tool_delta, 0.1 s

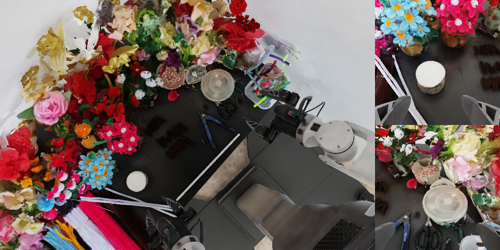R 185 1104 128, -70 59 41, 54 5 84, 82. L -81 1119 -145, -45 71 54, 76 -1 65, 52. Camera 1269, 0 100 7, 100 0 0

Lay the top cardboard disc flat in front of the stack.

L509496528502483496499
